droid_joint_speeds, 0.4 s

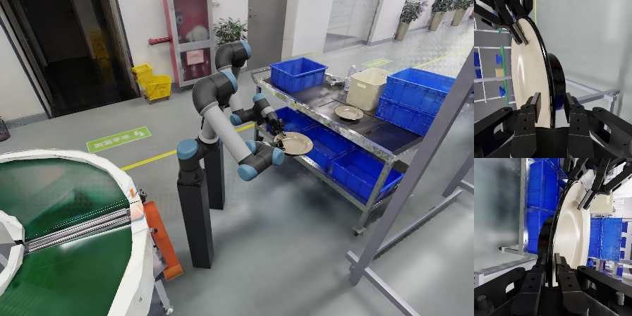R joints -216 -71 107 43 29 11, 512 -243 305, 59 66 -47, 31 36 88, 9. L joints -229 -67 124 -208 -92 90, 516 -102 303, 55 -68 -48, -31 37 -88, 30. Camera 409 -1406 1165, -10 77 -62, 99 12 0

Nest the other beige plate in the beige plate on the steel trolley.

[0.00, 0.00, 0.00, 0.00, 0.00, 0.00, 1.00, 0.00, 0.01, -0.02, 0.01, 0.00, 0.00, 1.00]
